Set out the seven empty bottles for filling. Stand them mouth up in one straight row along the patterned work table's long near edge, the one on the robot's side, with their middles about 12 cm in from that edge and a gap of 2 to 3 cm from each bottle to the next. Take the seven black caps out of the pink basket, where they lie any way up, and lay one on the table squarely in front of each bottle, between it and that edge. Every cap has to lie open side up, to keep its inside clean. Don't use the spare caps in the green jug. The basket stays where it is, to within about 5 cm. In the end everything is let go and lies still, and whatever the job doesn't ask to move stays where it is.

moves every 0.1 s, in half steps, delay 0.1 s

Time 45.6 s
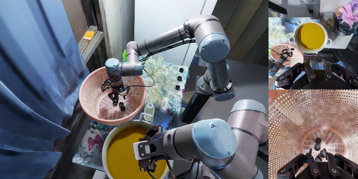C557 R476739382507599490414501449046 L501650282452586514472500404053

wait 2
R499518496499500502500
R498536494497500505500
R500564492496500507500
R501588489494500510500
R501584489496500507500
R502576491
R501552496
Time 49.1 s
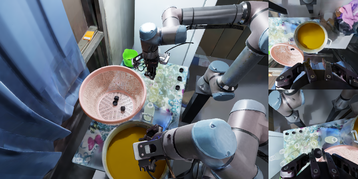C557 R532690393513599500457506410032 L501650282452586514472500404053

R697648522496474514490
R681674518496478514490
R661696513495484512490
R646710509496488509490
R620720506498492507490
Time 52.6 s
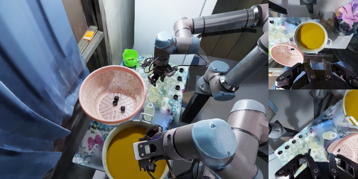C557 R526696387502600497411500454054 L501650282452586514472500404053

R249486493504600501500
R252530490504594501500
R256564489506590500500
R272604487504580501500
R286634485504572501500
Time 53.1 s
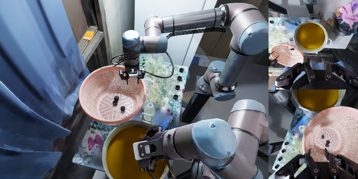C557 R489698386501600499400501502054 L501650282452586514472500404053

R326670486504554499500
R362694489502536499500
R409694492502520499500
R445686495500510500500
R470652498
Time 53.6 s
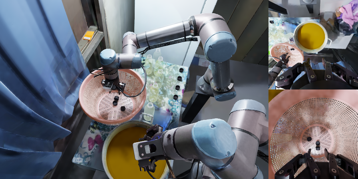C557 R467721384501600500403501523054 L501650282452586514472500404053

R487622499
R494580500
R498548501
R500526500
R500514500
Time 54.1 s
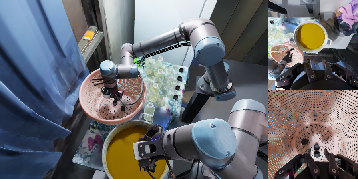C557 R465738384501600500403501525054 L501650282452586514472500404053

R500506500
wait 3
R501522502
R501540502
R501570502
R501592504
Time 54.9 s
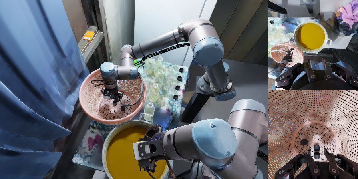C557 R465741384501600500403501525054 L501650282452586514472500404053

R501588502
R501578502
R501554502
R501534502
R501518502501500502460
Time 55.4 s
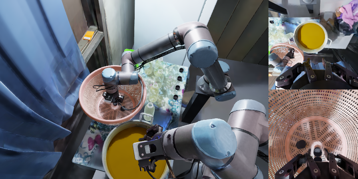C557 R465753384501600500403501525054 L501650282452586514472500404053

R501506502501500502460
R501502502501500502460
hold
R499496502502500499460
R499496502502500499468
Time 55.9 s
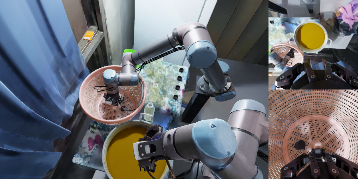C557 R465754384500600500403500525032 L501650282452586514472500404053

R499496502502500499468
R500496500500500500468
R500496500
R500496500
R500496500
R500496500
R500474500 L492508517
R500452500 L486514533502498499500
R502398501502496499490 L465540570513494486500
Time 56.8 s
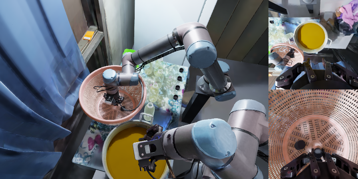C557 R465754384500600500403501525032 L500651283452586515472500404053

R501348502502494499490 L447564602522490475500
R515304502506480498490 L429586634536484457500
R532276502508468498490 L415600657547478443500
R569272502510452497490 L400604669550472432500
R604276502510440499490 L391606676552468425500
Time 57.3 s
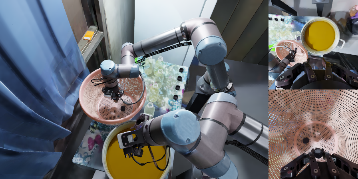C557 R467729384501600502401501516032 L491662301467591525481520404053

R642294504510430499490 L381604676543466424500
R671312502510422499490 L375600676535466424500
R696332502510414497490 L375602676518470429500
R709348498507408496490 L376604675504472432500
R723378490505404496490 L395616675486478442500
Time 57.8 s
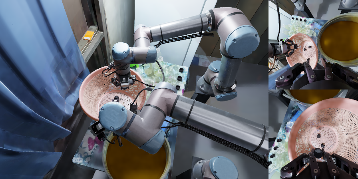C557 R490700385500600507403502477032 L473677328498592539509539409053

R734406483503400495490 L414628675473484449500
R736466476499400496490 L450644670462490459500
R737516471496398495490 L481658663451496466500
R731568471495402495490 L515672651447502475500
R722604469493404496490 L539680641445506482500
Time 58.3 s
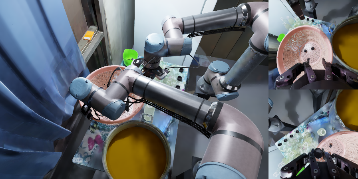C557 R525692381499600507427504432032 L463698353518595524522519404053

R710634471490412494490 L555686622457506489500
R700654471490418494490 L564688605471504493500
R676678476491434496490 L559674577482502497500
R658696479493448496490 L554662553491500498500
R620712485495466497490 L543630534
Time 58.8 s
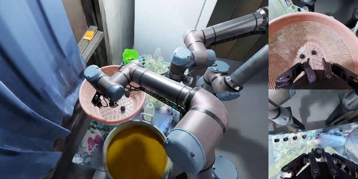C557 R555715377500600501462501408032 L471724370523597506521501402053

R590722489498480499490 L530604519
R559708494498490501490 L520568511
R536690496 L512542505
R522650498 L507524502
R512616499 L504512501
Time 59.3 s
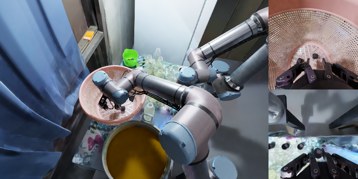C557 R565743376500600500469500405032 L475736372523597505521500402053

R508576500 L502508499
R504544501 L502504499
R502524499
R500510500
R500504500
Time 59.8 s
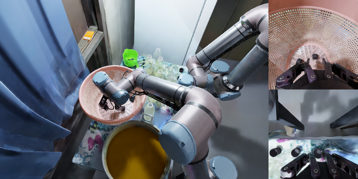C557 R566755376500600500469500405032 L475737372523597505521500402053

hold
hold
hold
R500498500500498500518 L502520501500506500500
R500498500500498500518 L507538502500512500500
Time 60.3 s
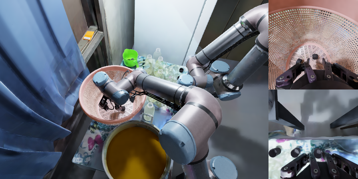C557 R566756376500600500469500405032 L475737372523597505521500402053

R500498500500498500518 L514568504500516500500
R500498500500500500518 L520590505500520500500
R500498500500500500514 L519586503500516500500
L517576501500512500500
L513554501500506500500
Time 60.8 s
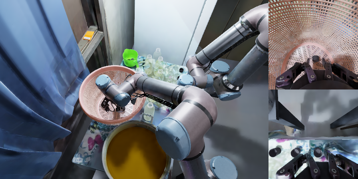C557 R566756376500600500470500405050 L478748373524597503513500401053

L508534500
L504518501500502500460
L502506499500500500460
L500502500500500500460
hold
